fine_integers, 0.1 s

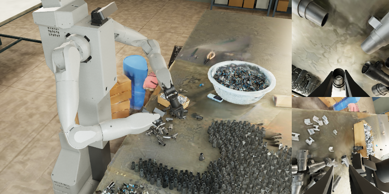R 426 18 111, -25 79 -55, 31 61 73, 26. L 553 149 45, 41 -2 -91, -58 77 -27, 19. Camera 899 -1446 1310, -29 77 -56, 94 35 0
42645,1767,11104,-2409,-24728,-12233,2558,55291,14936,4508,-9244,25797,-2223,1928

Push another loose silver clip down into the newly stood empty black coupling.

41149,3107,12806,-452,-26083,-11026,2588,55279,14937,4492,-9242,25801,-2221,1582
